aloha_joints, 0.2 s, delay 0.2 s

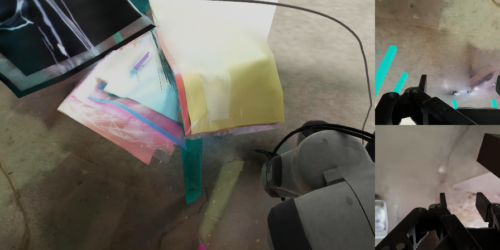R joints -130 -42 143 -115 17 158 90, 642 -193 24, 26 -21 -94, 96 14 23, 44. L joints 4 -37 42 -136 4 129 42, 352 654 398, 50 1 -87, 0 100 2, 87. Camera -31 0 870, 68 22 -70, 32 -95 0
[0.068, -0.647, 0.736, -2.368, 0.065, 2.251, 0.738, 0.99, -2.268, -0.725, 2.503, -2.014, 0.305, 2.766, 1.565, 0.50]

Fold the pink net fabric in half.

[0.068, -0.647, 0.736, -2.368, 0.065, 2.251, 0.738, 0.99, -2.268, -0.723, 2.503, -2.017, 0.305, 2.766, 1.565, 0.04]
